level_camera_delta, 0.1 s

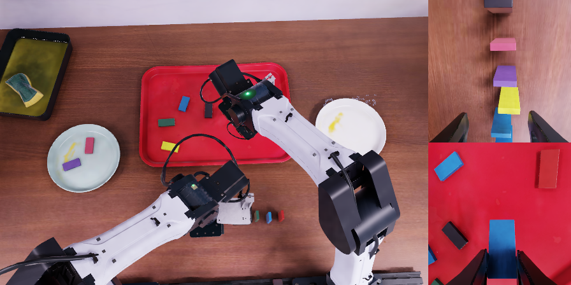R 68 800 380, 3 93 36, 66 26 -71, 19. L -8 825 146, 10 99 9, 5 8 -100, 46. Camera 902, 0 93 36, 100 0 0

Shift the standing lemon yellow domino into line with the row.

R500500500500500500493 L495506496497500503500
